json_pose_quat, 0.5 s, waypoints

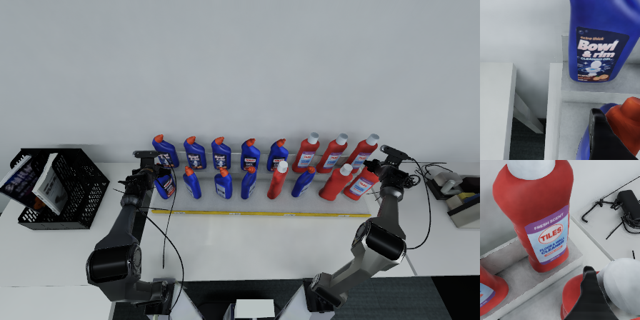R 424 -589 268, 63 -43 -64, -57 -82 -1, 39. L 443 354 232, 76 13 -64, 9 -99 -10, 31. Camera -71 30 947, 62 -4 -79, -2 -100 3
{"right": {"position": [0.424, -0.589, 0.268], "rotation": [0.122, 0.863, -0.275, 0.405], "gripper": 0.039}, "left": {"position": [0.443, 0.354, 0.232], "rotation": [0.063, -0.906, -0.021, -0.419], "gripper": 0.031}}

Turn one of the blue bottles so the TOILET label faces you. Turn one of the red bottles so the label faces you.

{"right": {"position": [0.434, -0.586, 0.281], "rotation": [0.007, 0.890, -0.054, 0.453], "gripper": 0.000}, "left": {"position": [0.457, 0.350, 0.251], "rotation": [-0.092, -0.848, 0.244, -0.461], "gripper": 0.000}}
